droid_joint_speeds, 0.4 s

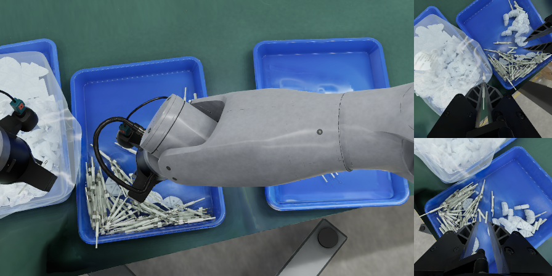R joints -18 -78 -22 -85 97 39 -23, 372 103 66, 18 29 -94, 86 -51 1, 18. L joints 7 -17 21 -111 -94 53 15, 348 269 134, 14 -9 -99, -52 -86 0, 3. Camera 105 15 887, 36 -2 -93, -5 -100 0

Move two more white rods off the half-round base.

[0.01, 0.17, 0.00, -0.40, 0.25, -0.09, -0.40, 0.78, 0.00, 0.00, 0.00, 0.00, 0.00, 0.00, 0.00, 1.00]
